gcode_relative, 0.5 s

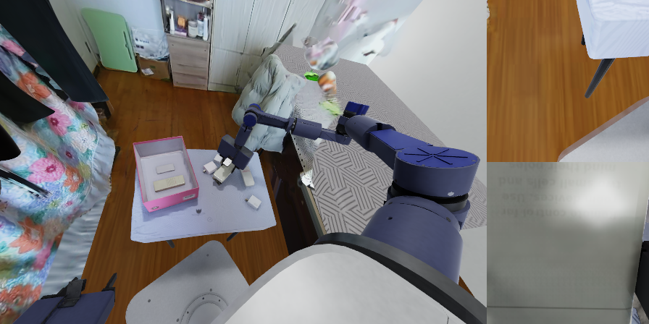R 484 -389 68, -5 18 -98, 95 32 1, 55. L 345 160 116, 54 -34 -77, -53 -85 1, 82. Base. Head -40 62. Camera 205 -47 745, 31 -51 -80, -59 -76 25

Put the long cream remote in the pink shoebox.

T1 G91 G1 X-0.3 Y1.1 Z27.5 A-0.6 B0.1 C-8.1 S45.0
